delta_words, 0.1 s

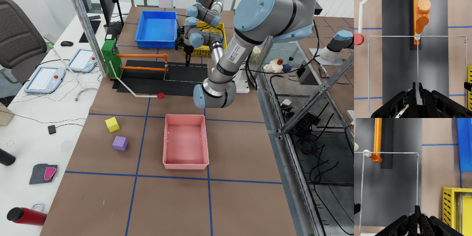R 110 874 1260, 0 100 -1, 6 1 100, 4. L 93 861 1094, -1 100 0, 6 0 100, 15. Camera 1007, 2 82 58, 100 -2 0

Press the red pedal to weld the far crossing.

R tipaway 0 close 4 L left 40 up 18 near 52 tipaway 0
